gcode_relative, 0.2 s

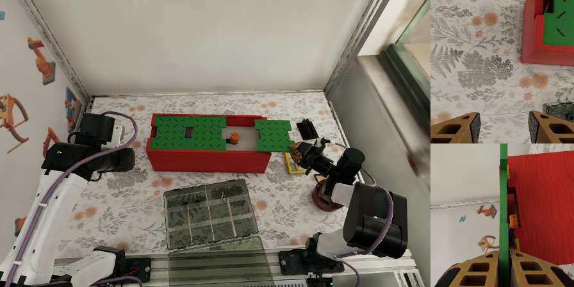R 333 -275 163, 68 73 -7, -11 1 -99, 6. L 268 269 238, 48 0 -87, 0 -100 0, 40. Camera -102 16 879, 54 -3 -84, -5 -100 1

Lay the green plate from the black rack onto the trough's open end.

T1 G91 G1 X5.2 Y-1.2 Z-0.2 A0.0 B0.0 C0.0 S0.0
T2 G91 G1 X0.0 Y0.0 Z0.0 A0.0 B0.0 C0.0 S39.9
